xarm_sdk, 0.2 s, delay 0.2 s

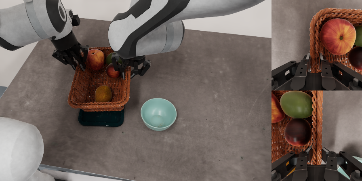R 410 116 126, -4 22 -97, 13 -97 -22, 12. L 432 297 115, 2 -21 -98, 13 -97 21, 18. Camera -113 -1 713, 61 10 -78, 17 -99 0
right.set_servo_cartesian([410.0, 116.1, 125.6, -167.1, 0.4, 7.7])
right.set_gripper_position(121)
left.set_servo_cartesian([432.2, 297.0, 115.4, 167.9, 0.2, 7.8])
left.set_gripper_position(179)

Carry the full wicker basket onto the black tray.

right.set_servo_cartesian([410.7, 118.6, 90.2, -167.8, -0.1, 7.6])
right.set_gripper_position(1)
left.set_servo_cartesian([436.7, 297.4, 89.4, 167.7, 0.2, 7.2])
left.set_gripper_position(1)
